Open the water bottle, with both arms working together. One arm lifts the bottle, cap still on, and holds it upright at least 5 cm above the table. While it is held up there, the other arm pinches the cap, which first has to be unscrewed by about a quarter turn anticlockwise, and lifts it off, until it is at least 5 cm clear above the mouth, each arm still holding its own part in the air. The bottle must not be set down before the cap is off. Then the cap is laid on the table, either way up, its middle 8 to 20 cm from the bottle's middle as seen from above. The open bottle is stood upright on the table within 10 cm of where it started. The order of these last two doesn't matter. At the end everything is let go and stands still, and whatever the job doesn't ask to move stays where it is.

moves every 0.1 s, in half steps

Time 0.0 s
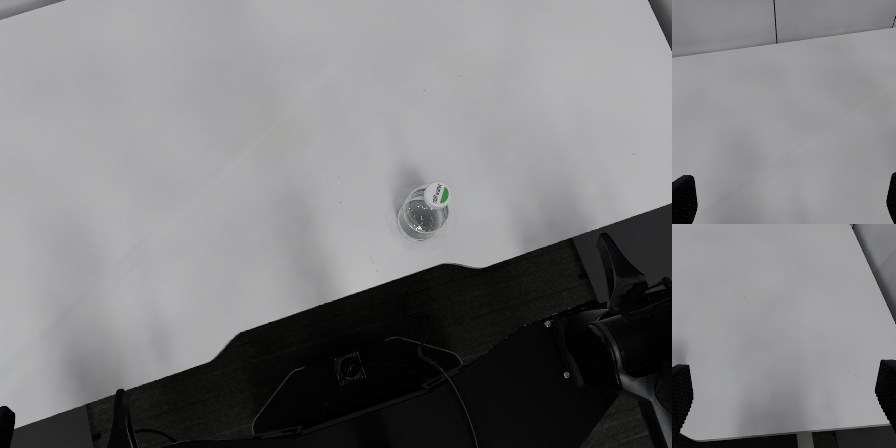C579 R582650283483554583597493525099 L438648240487548587599502513100

R499498504497498501500 L504494514501506498500
R497496510493498502500 L508488528501514496500
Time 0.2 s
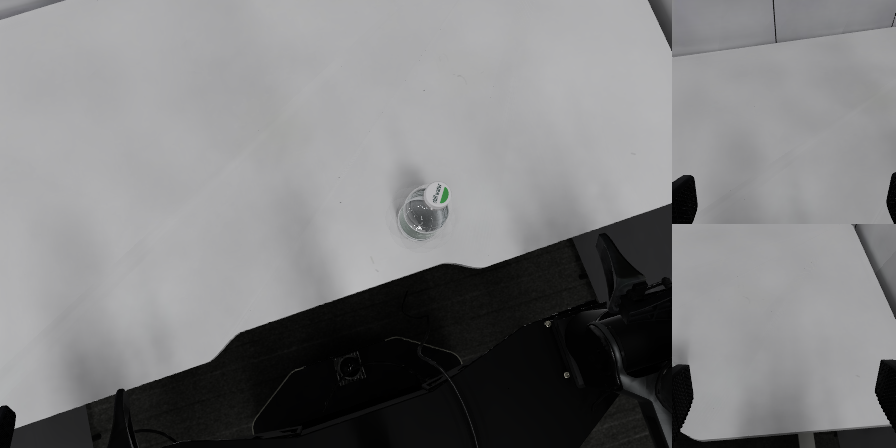C579 R582651283481554582596494526099 L438648240489549586599502512100

R490488524486494504494 L529474568504530493500
R485480539480494504494 L546462601507544490500
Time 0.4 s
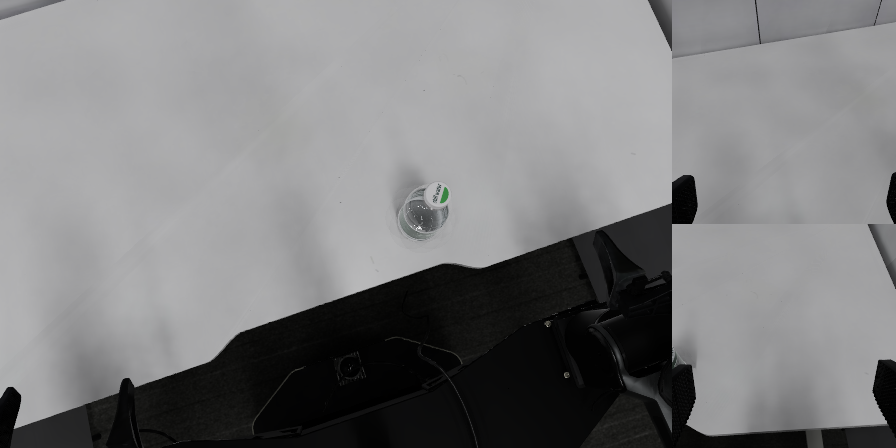C579 R581650285478558578596497529095 L440647245497550587600500503100

R471472552480492504492 L573462626508552488500
R458468560482492503495 L596468635509556486500
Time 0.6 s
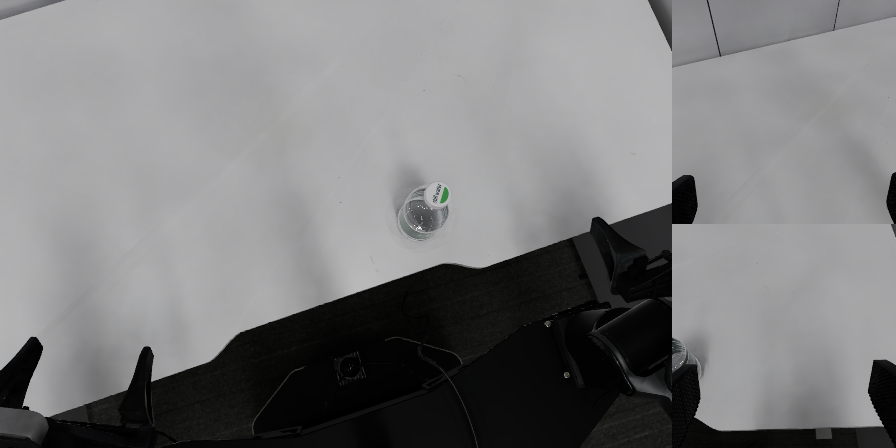C579 R578649289475563573595500532090 L446645255513550586599496487100

R446468558487492500493 L616482629510550488500
R436470555492492499495 L630492621511546487500
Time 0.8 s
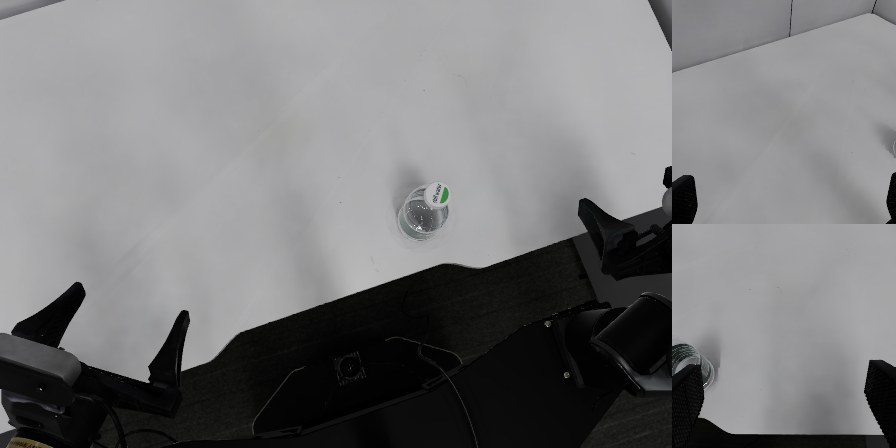C579 R573647293472567569594502535086 L456645265529549583595493471100

R431472547497492497493 L639506605510538488500
R425474539499492497495 L642520593507534490500
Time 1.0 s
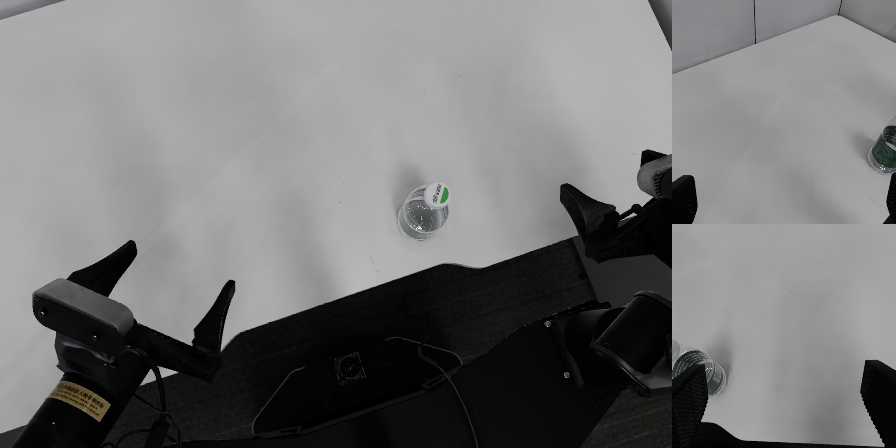C579 R567645296470569566592503539082 L467647274538548579592492461100

R421476530503494499493 L648534576507530490500
R425480525503496497495 L650544564509528492500
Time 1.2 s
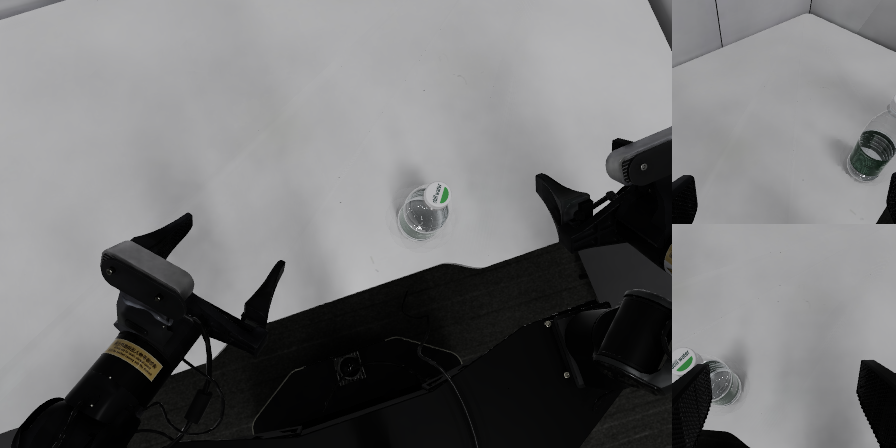C579 R560644298468569565591503542077 L479652280546547575587491452100

R424484516503494497493 L649558547509524492500
R421484511505494497495 L646568536510522495500
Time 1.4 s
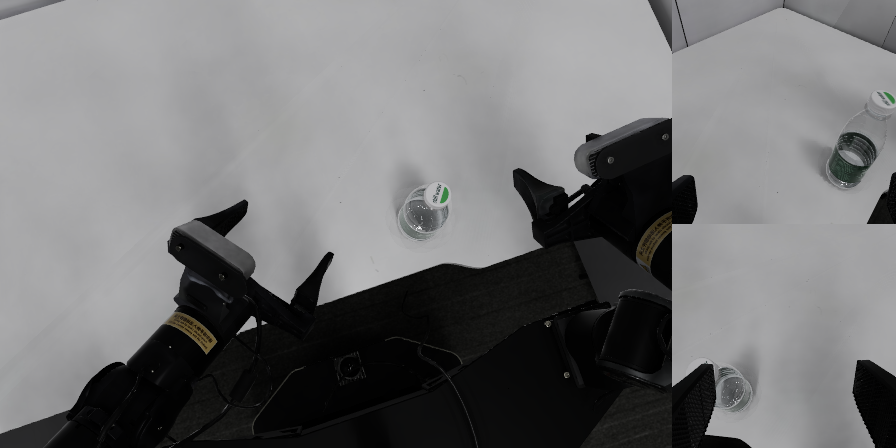C579 R554643298467569564590502544073 L491659283552547571583491445100

R419484504506492500493 L638582523512518495500
R416484499506492500495 L632590513513516498500
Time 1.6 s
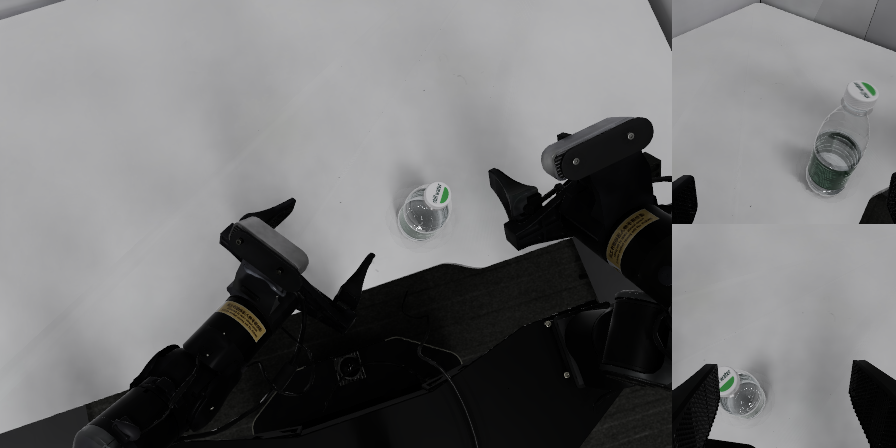C579 R547642298466569564589501546069 L503668284556546568580492440100

R418486493508490502494 L617600501513514498500
R418486489508490502500 L605608493515512499500
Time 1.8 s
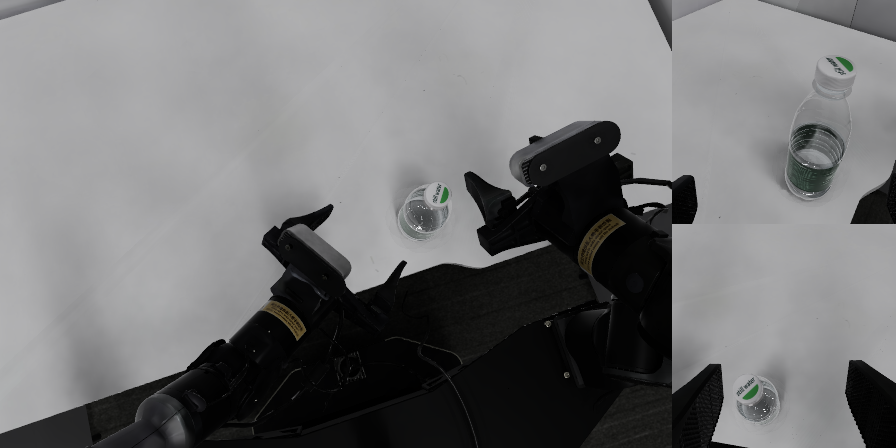C579 R541642297464568563587501549065 L512678284559546567577495436100

R429488486508490502495 L579598489515510499500
R437488486508492502500 L561586486515506499500
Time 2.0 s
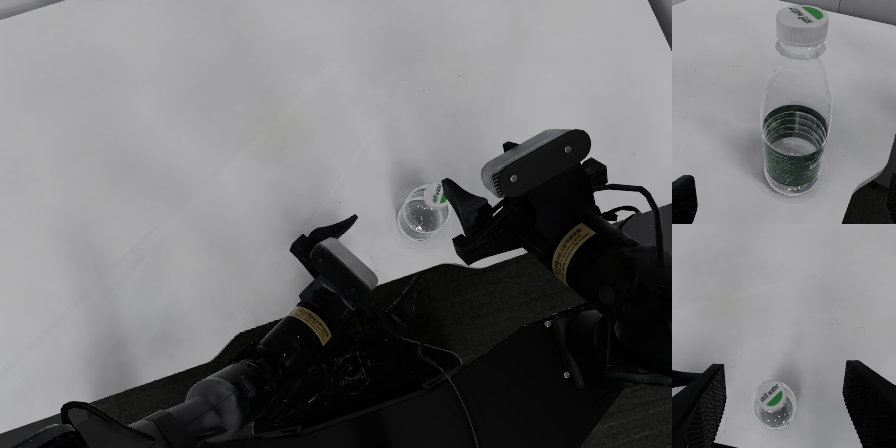C579 R535641295461568563586501552062 L518688282560545566574499433100

R457490491508494502500 L538556491511502497500
R468492496508496502500 L525534493509500497500
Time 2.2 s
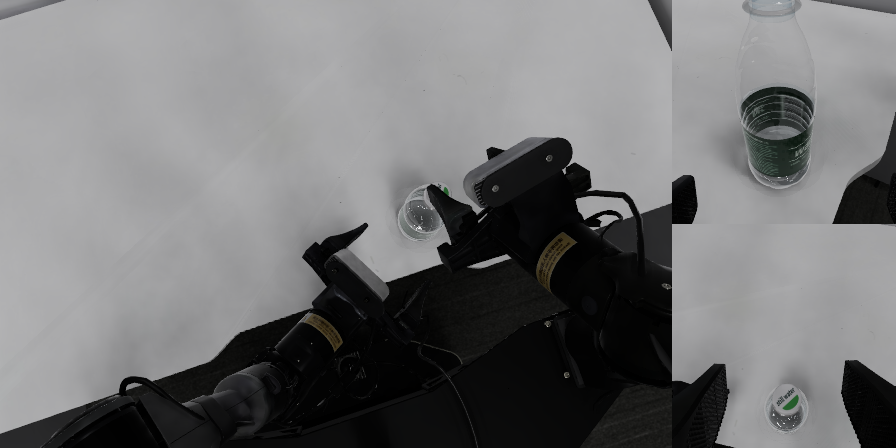C579 R532641294460567563585501553061 L521694281561544566573501432100

R481492500506498502500 L513512500508500496500
R488492505 L508500502506500495500
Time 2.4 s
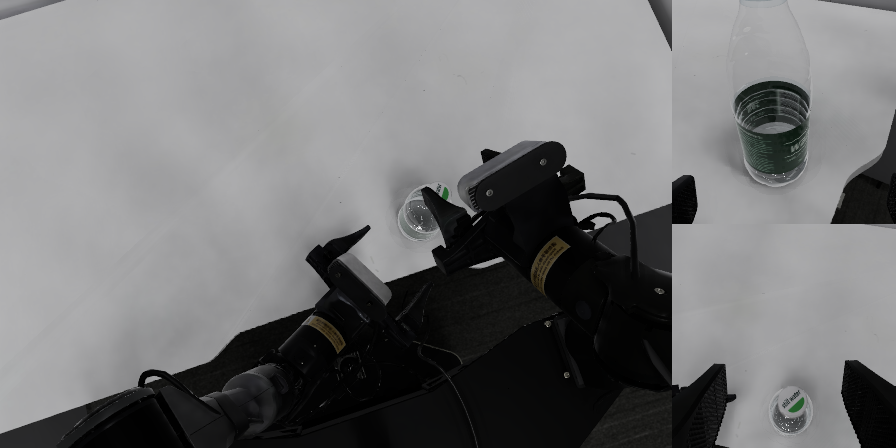C579 R531641294459566563584501554061 L521695281561543567573502432100

R492492506 L505494504504500495500
R494492506 L506494502
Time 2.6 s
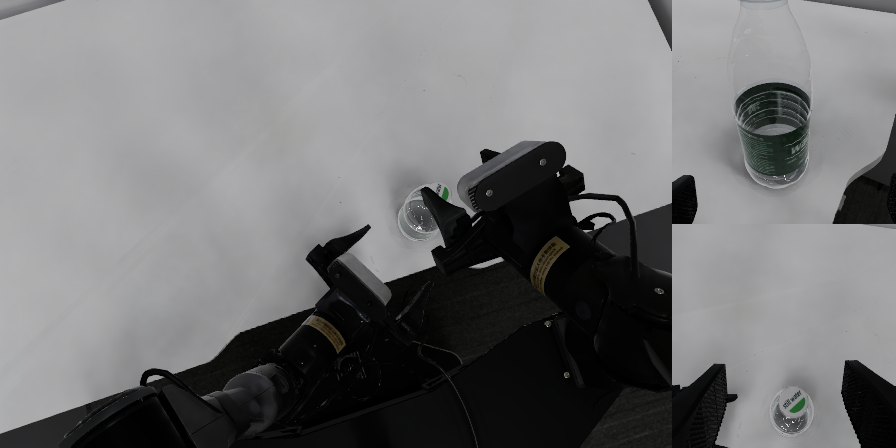C579 R531641294459566563584501554061 L521695281561542567573502432100

R494492505 L505494504
R494494505 L506494502
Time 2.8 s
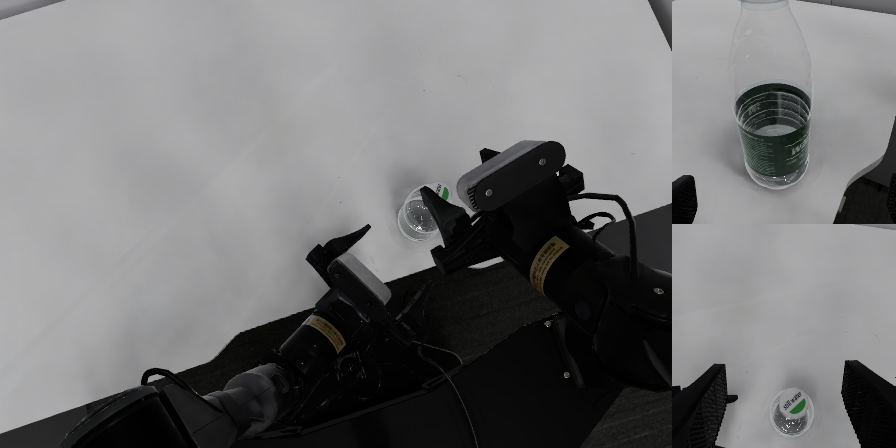C579 R531641294459566563584501554061 L522695281561542567573501432100

R494494505 L504496501
R497496503 L504496501
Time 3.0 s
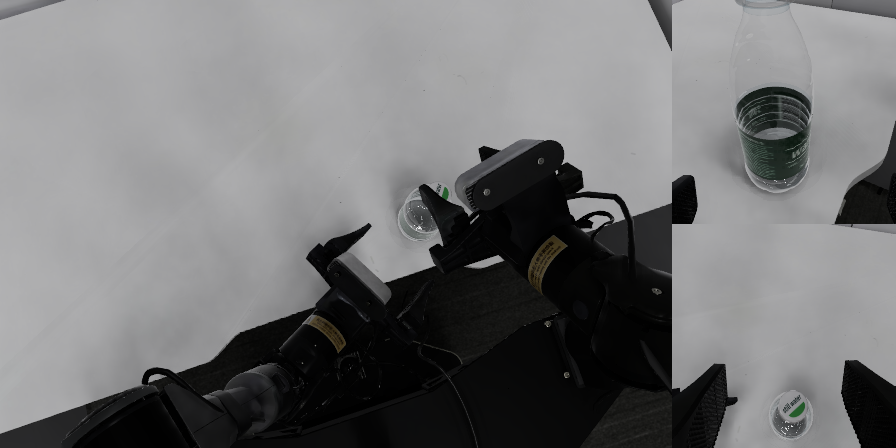C579 R530640294459565564584500554061 L522695281561541568574501432100

hold
hold
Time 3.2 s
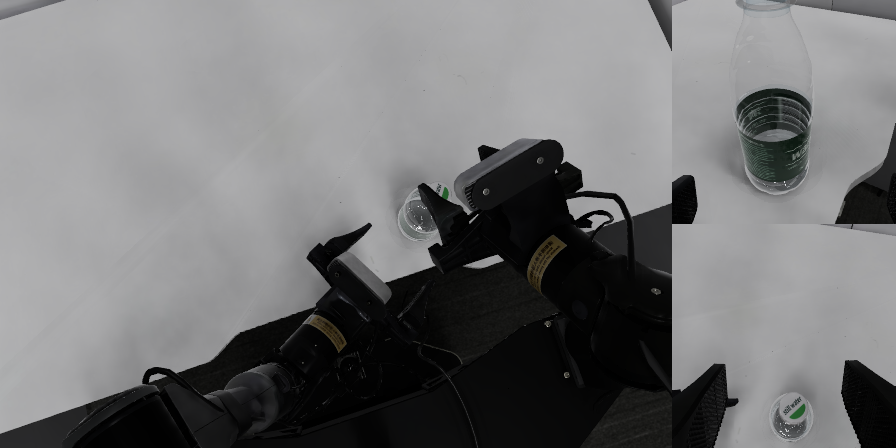C579 R530640294459565564584500554061 L522694281561541568574501432100

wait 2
L503514511503498499500
L505526523505498497500
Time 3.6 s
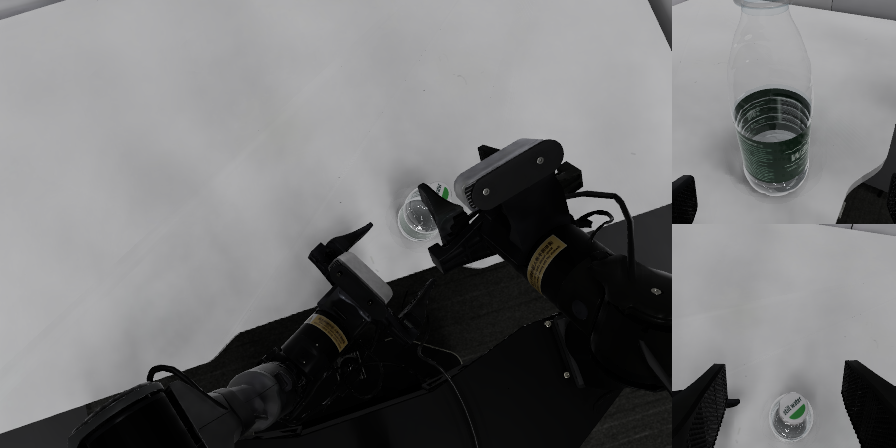C579 R530640294459565564584500554061 L522696282562540568574501432100

L521536546506496495500
L534540565506496494500
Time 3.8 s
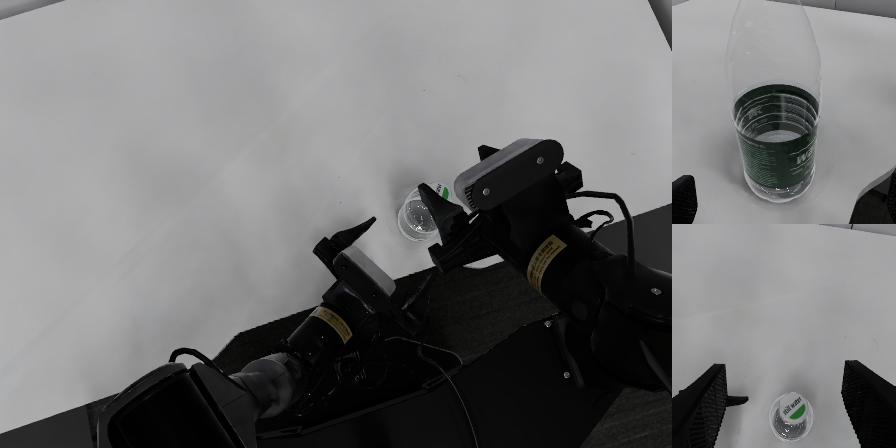C579 R530640294459565564584500554061 L525699286561538569574501433100

L540536567506496494500
L539530563506498495500
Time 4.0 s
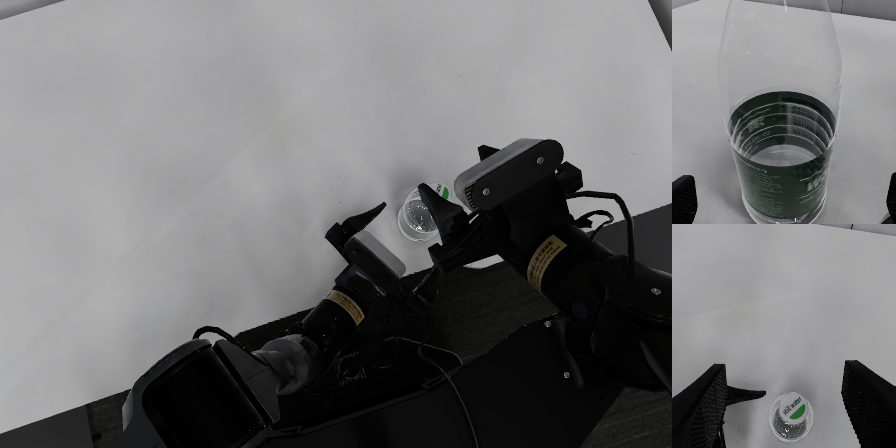C579 R530640294459565564584500554061 L528703291562536570575501434100

L532522550
L527516542
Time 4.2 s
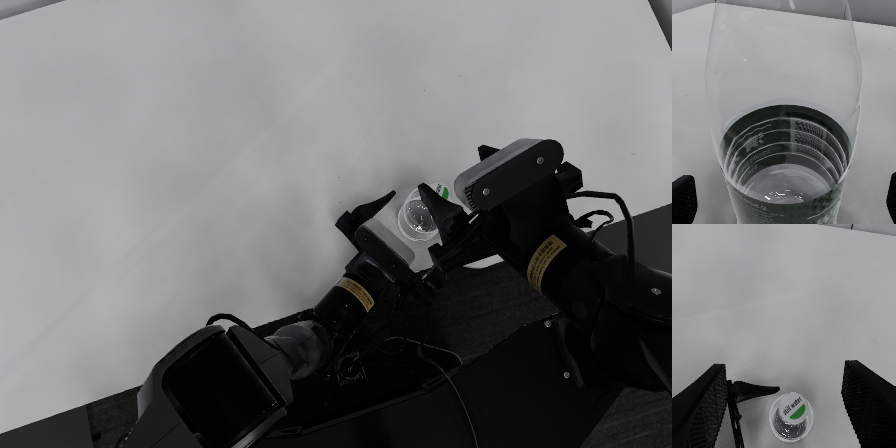C579 R530640294459565564584500554061 L532704296562533571575501434100

L517514526
L509516518497498503500
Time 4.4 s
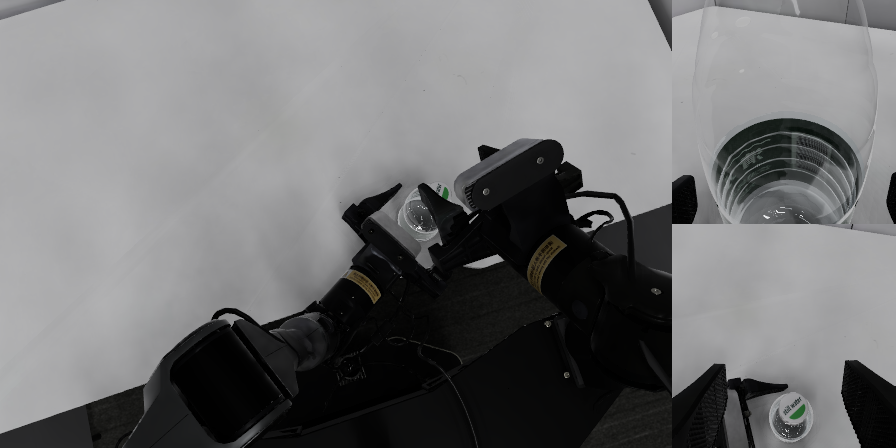C579 R530640294459565564584500554061 L534704298562533571575501434100

L501514509497498503460
L498512506499498504460
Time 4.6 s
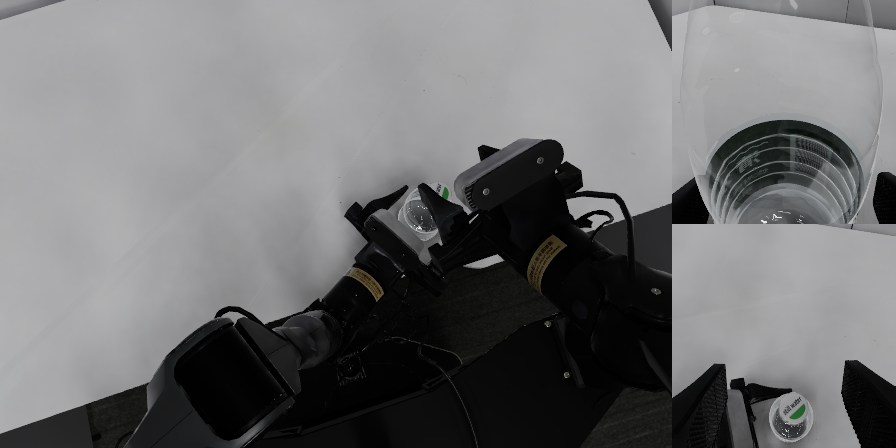C579 R530640294459565564584500554061 L534705298562533571575500434076

L495510503499498504460
L495506503499498504460
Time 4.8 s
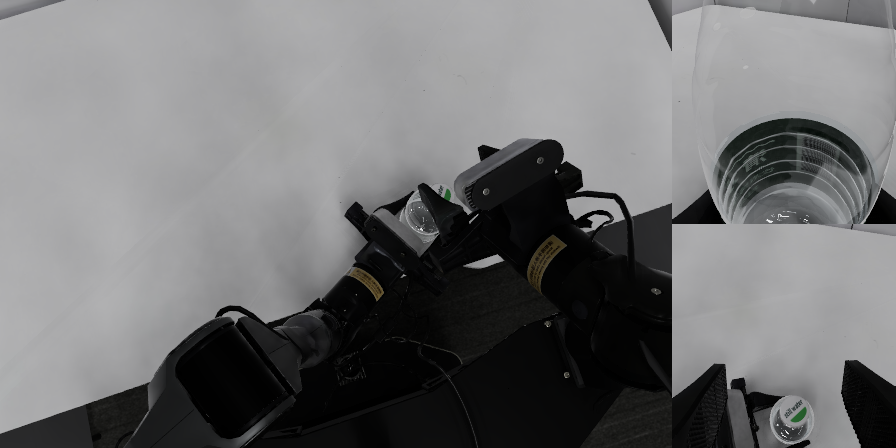C579 R530640294459565564584500554061 L534705298562533571575500434059

L496506501497500503460
L496506501497500503460
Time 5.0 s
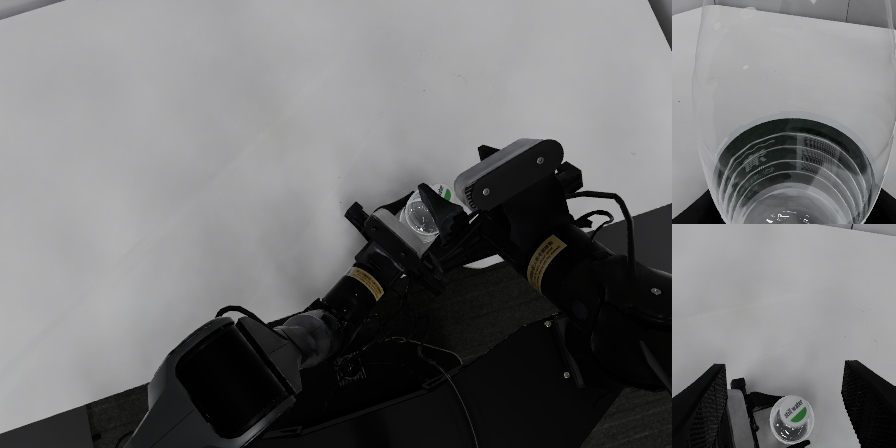C579 R530640294459565564584500554061 L534705298562533571575500434059

L496506501497500503460
L495492503
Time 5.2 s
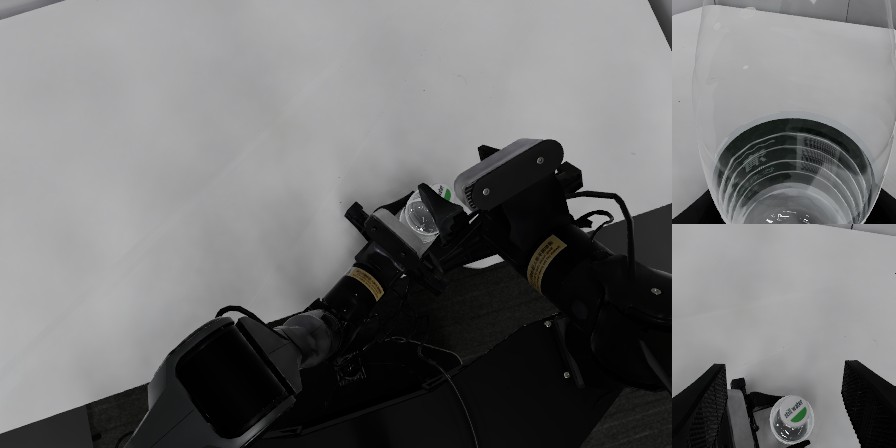C579 R530640294459565564584500554061 L534705298562533571575500434059

L493478502
L482448509
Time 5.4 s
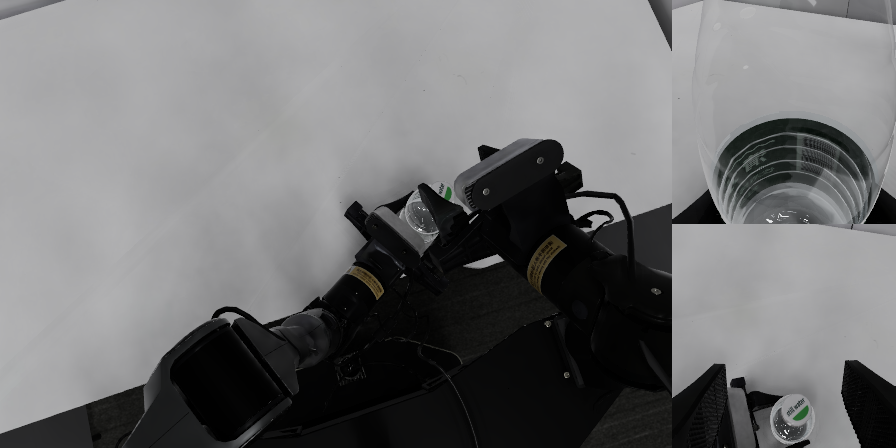C579 R530640294459565564584500554061 L534705298562536570575500434059

L474420517
L461400532505498497490
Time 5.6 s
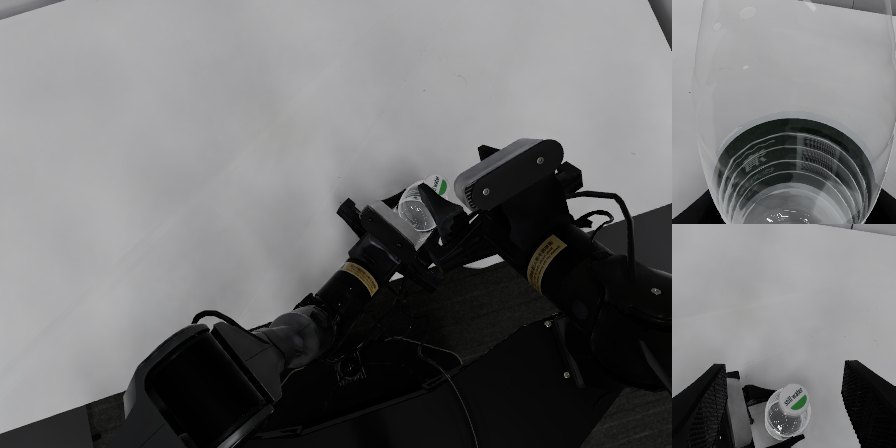C579 R530640294459565564584500554061 L530702299560540569576500435059

L455388542511500493490
L460406540511502493490
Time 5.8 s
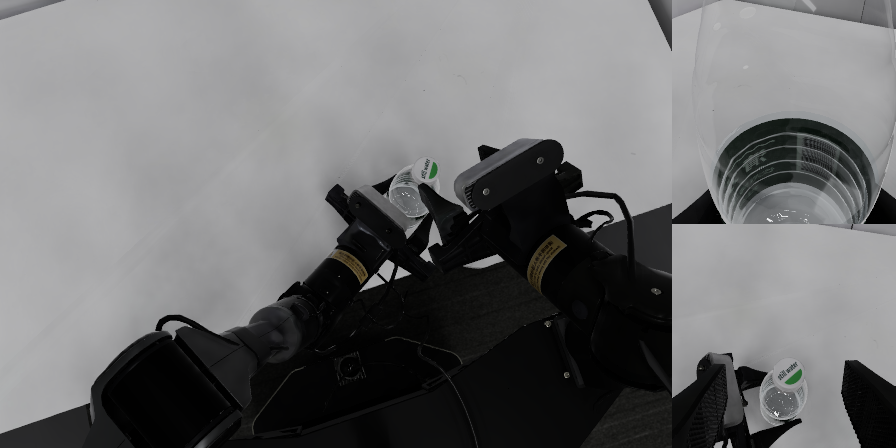C579 R530640294459565564584500554061 L526695303560539570576500435059

L467426531510502495490
L484448516508502494490
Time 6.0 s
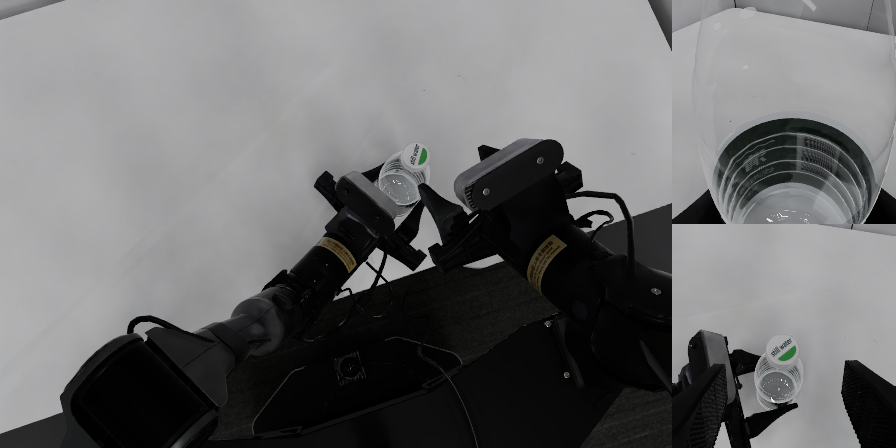C579 R530640294459565564584500554061 L524692305560539570576501435059

L496460507506502494490
L503464503507502492490
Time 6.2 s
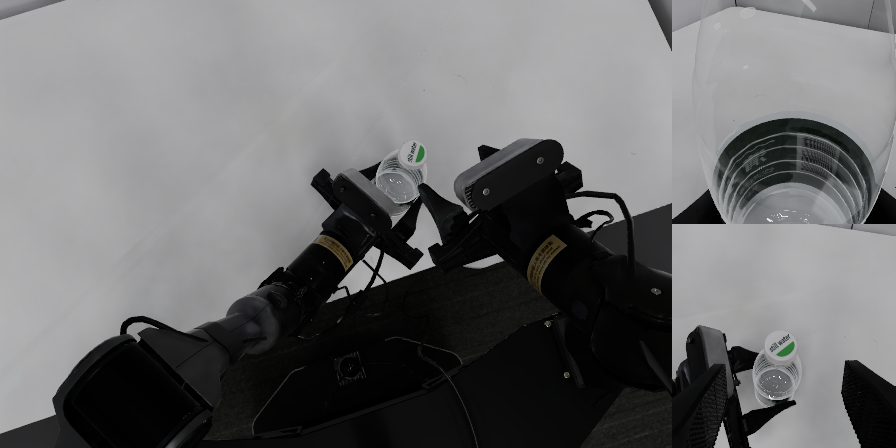C579 R530640294459565564584500554061 L523692305560540570576501435059

L505464504507500492490
L505462506509500490490
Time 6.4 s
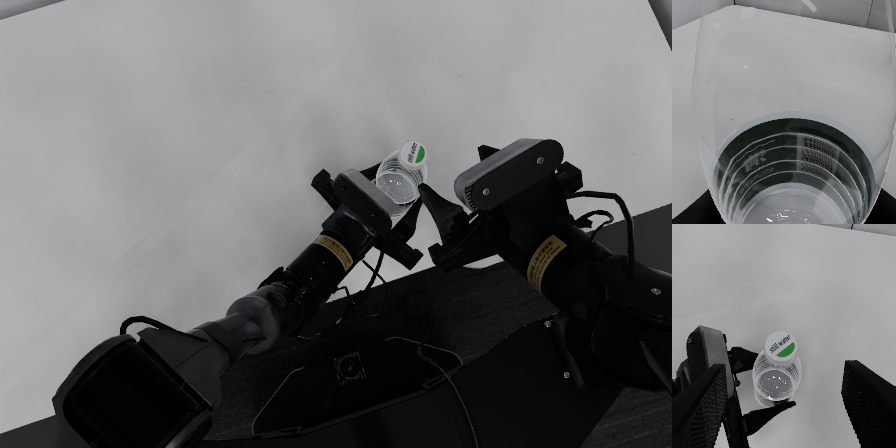C579 R530640294459565564584500554061 L523692305560540570575501434059

L505462506509500492490
L505466506509500492490
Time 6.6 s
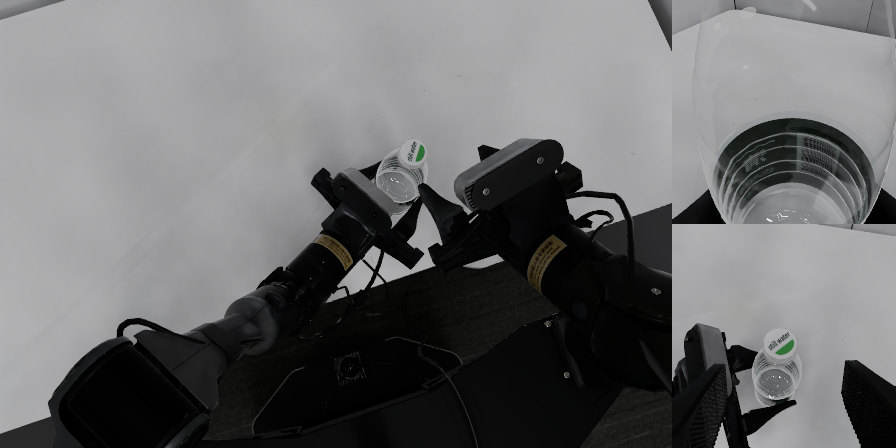C579 R530640294459565564584500554061 L523690306560538570576501434059

L503474503506500494490
L501484503506500495490
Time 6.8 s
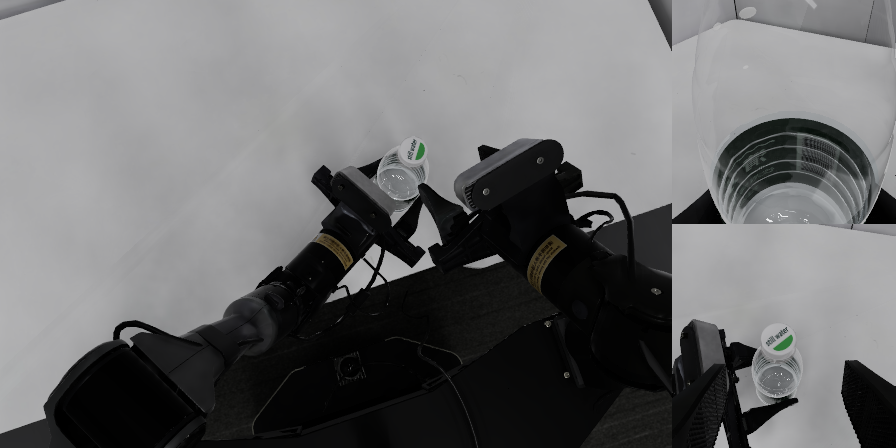C579 R530640294459565564584500554061 L523688306561536571576501435059

L502492501
hold
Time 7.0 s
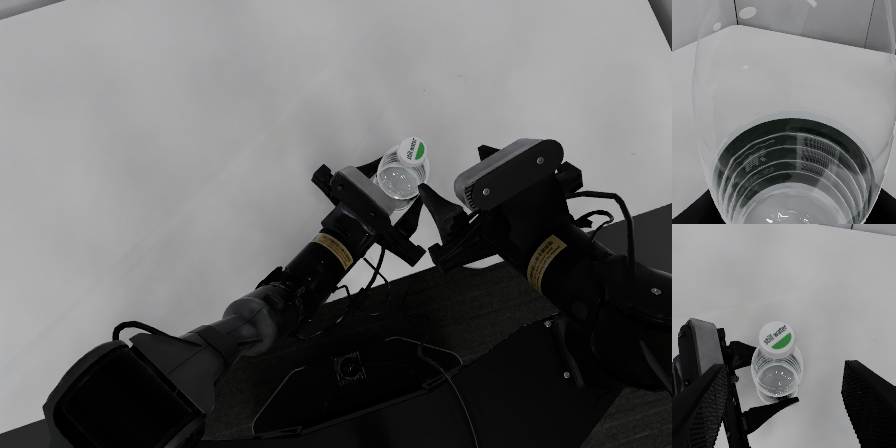C579 R530640294459565564584500554061 L524687306561535571576501435059

hold
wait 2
R493512508
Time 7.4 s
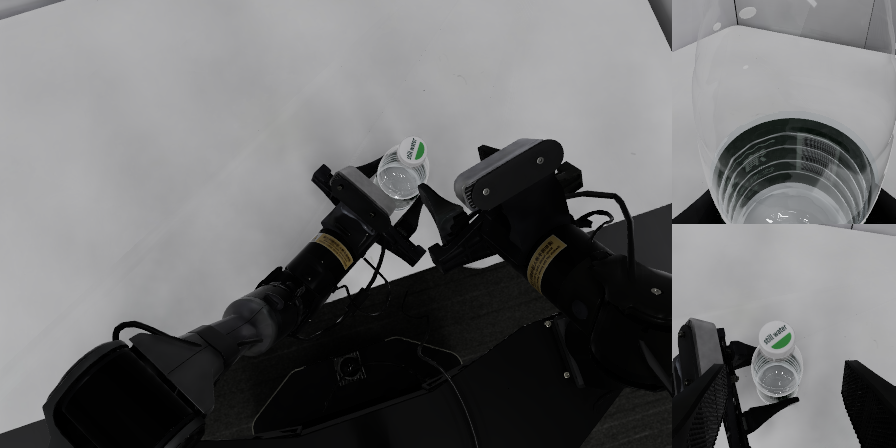C579 R530640294459565564584500554061 L524687306561535571576501435059

R486524519
R476540530
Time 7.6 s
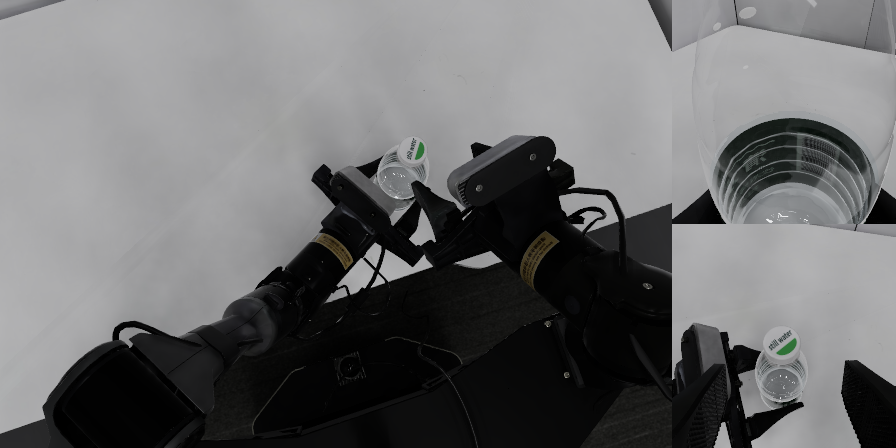C579 R528641296458565564584501554061 L524687306561535571576501435059

R473554538
R472558542
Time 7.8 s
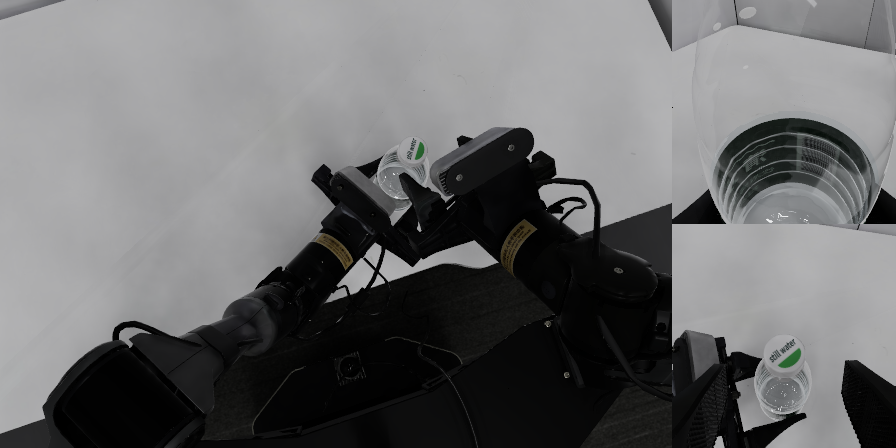C579 R525646299459565564584500554061 L524687306561535571576501435059

R472558542
R478548537
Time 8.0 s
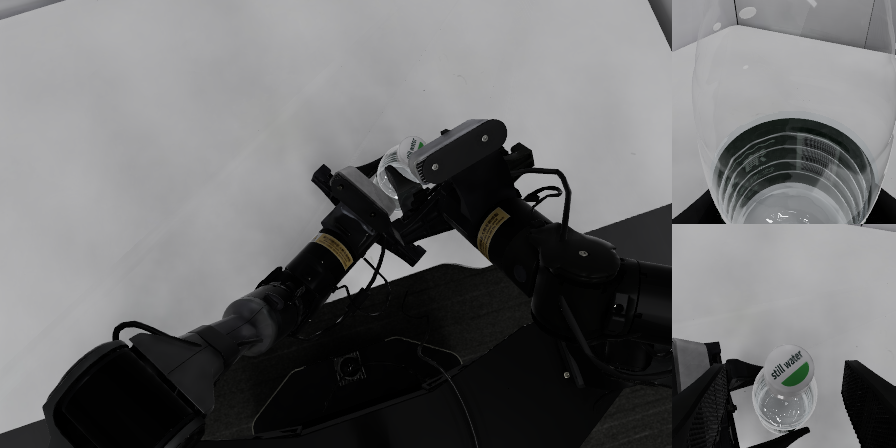C579 R523651302459565564584499554061 L524687306561535571576501435059

R482538530
R491528522
